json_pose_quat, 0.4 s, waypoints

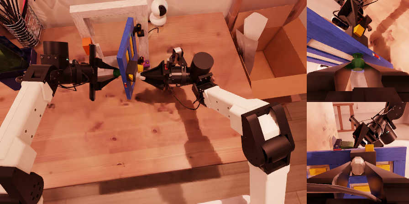R 490 -31 193, 13 99 2, 5 -3 100, 24. L 518 63 197, 23 -83 -51, -70 22 -67, 24. Camera 152 -4 752, 40 -7 -91, -16 -99 0
{"right": {"position": [0.490, -0.031, 0.193], "rotation": [0.026, 0.064, 0.697, 0.714], "gripper": 0.024}, "left": {"position": [0.518, 0.063, 0.197], "rotation": [0.099, 0.392, -0.775, 0.485], "gripper": 0.024}}

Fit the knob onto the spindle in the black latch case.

{"right": {"position": [0.490, -0.033, 0.194], "rotation": [0.026, 0.060, 0.696, 0.715], "gripper": 0.000}, "left": {"position": [0.521, 0.067, 0.195], "rotation": [0.099, 0.388, -0.777, 0.486], "gripper": 0.036}}
